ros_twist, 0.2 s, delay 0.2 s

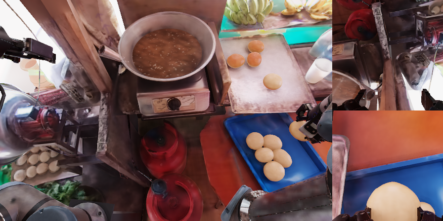R 408 -451 124, 0 0 -100, -97 -24 0, 64. L 377 372 498, 46 1 -89, -3 100 0, 88. Camera 80 -1 842, 46 10 -88, 11 -99 -5

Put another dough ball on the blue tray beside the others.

right_twist: {linear: {x: 0.001, y: 0.000, z: -0.085}, angular: {x: 0.00, y: 0.00, z: 0.02}}
right_gripper: {position: 0.064}
left_twist: {linear: {x: 0.000, y: 0.000, z: 0.000}, angular: {x: 0.00, y: 0.00, z: 0.00}}
left_gripper: {position: 0.088}
